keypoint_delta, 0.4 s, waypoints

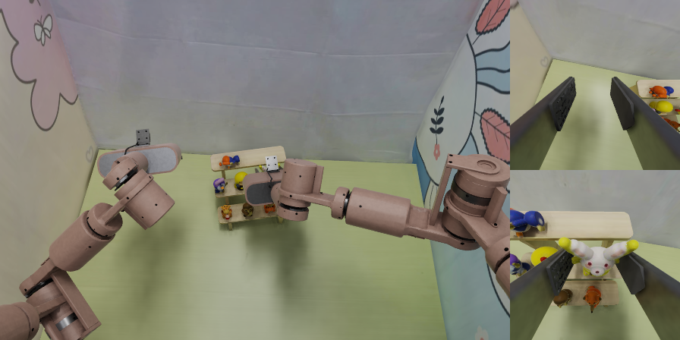R 34 906 550, -11 71 69, 99 0 15, 52. L -239 797 537, -8 77 64, 99 -1 14, 43. Camera 1062, 0 85 52, 100 0 0

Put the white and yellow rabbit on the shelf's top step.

R520454537505498502495497501 L500500500505500500496500499
